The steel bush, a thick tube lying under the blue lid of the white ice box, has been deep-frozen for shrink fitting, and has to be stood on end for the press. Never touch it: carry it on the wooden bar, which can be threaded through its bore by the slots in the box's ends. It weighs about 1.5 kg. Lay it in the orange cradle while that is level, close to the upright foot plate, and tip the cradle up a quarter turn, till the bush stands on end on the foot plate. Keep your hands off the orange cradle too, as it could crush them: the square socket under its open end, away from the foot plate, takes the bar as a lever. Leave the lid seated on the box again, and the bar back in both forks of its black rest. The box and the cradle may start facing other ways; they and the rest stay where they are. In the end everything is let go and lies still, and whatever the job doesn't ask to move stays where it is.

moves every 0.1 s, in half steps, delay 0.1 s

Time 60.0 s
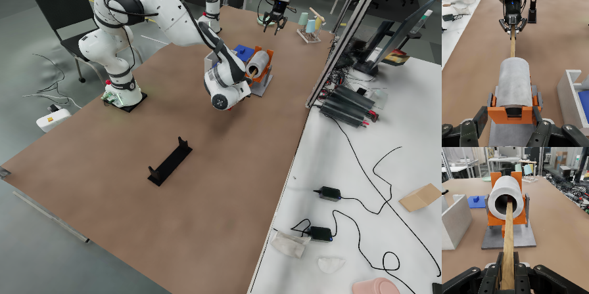C554 R541677477539541582590501457017e430571454 L579638562470569434410501543066e522556689

R455488439504498493490 L486460458501498501500
R454488438504498493490 L480470445500498503500
R450488429505496494490 L473474428498498506500
R457488443505496494490 L479482436
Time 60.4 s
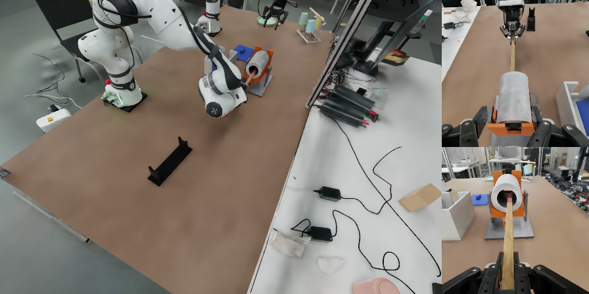C554 R536677467539540583590502457017e428571451 L576631557469568433410501544066e520555689

R460488440504496493490 L480496423495496506500
R462488434504496493490 L482510412491496508500
R460490427504496493490 L480518396488494508500
R469490441504498493490 L489522410490494505500
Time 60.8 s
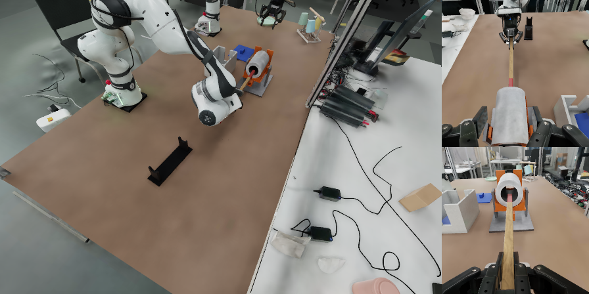C554 R530677457539540583590502457017e426571447 L570628549466564431410500544066e520556686

R472506441505498491490 L487522406489496506500
R472522441505496491490 L486518402486496507500
R471536437505496491490 L481516395483496507500
R480532447505496491490 L490518411488496505500
